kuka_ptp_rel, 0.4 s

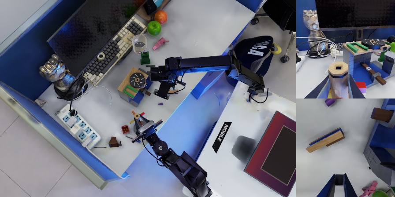R joints 32 132 126 -82 10 -66, 407 -89 101, 10 -13 -99, 99 14 8, 12. L joints -17 111 31 83 9 2, 431 153 142, 91 -42 3, -42 -91 -1, 26. Camera 269 337 1332, 14 -23 -96, -86 -50 0

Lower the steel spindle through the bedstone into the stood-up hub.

R: PTP_REL {A1 -2.33, A2 -1.64, A3 2.60, A4 0.31, A5 -6.10, A6 0.77}
R: GRIP(0.0)
L: PTP_REL {A1 -8.61, A2 5.43, A3 2.93, A4 2.56, A5 -8.45, A6 0.45}
L: GRIP(12.0)
